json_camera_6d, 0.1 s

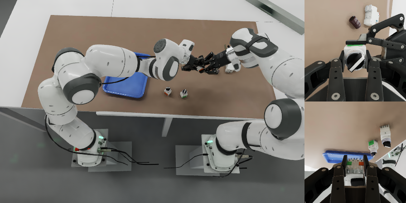R 284 -189 1035, -71 29 65, 2 92 -39, 33. L 270 -193 1012, 70 14 70, 71 -29 -65, 37. Camera 1022, 0 -39 -92
{"right": {"position": [0.284, -0.189, 1.035], "rotation": [0.709, 0.263, 0.655, 0.018, 0.921, -0.390], "gripper": 0.033}, "left": {"position": [0.270, -0.193, 1.012], "rotation": [-0.113, -0.947, 0.300, 0.707, -0.289, -0.645], "gripper": 0.037}}

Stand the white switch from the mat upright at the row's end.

{"right": {"position": [0.281, -0.188, 1.030], "rotation": [0.702, 0.261, 0.662, 0.025, 0.921, -0.389], "gripper": 0.068}, "left": {"position": [0.270, -0.191, 1.013], "rotation": [-0.112, -0.944, 0.309, 0.704, -0.295, -0.645], "gripper": 0.000}}
